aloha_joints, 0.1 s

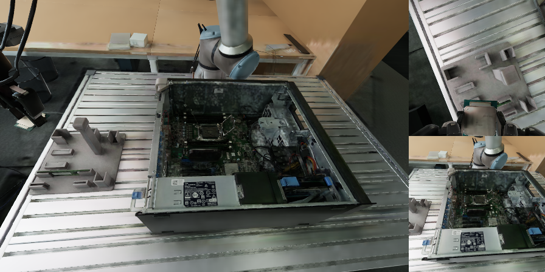R joints 30 -70 87 -107 -90 -36, 423 -472 191, 0 0 -100, 40 91 0, 44. Camera 740 -135 511, -62 12 -77, 9 99 8
[0.521, -1.215, 1.519, -1.863, -1.572, -0.633, 0.51]

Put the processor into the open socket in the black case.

[0.522, -1.229, 1.518, -1.854, -1.570, -0.611, 0.05]
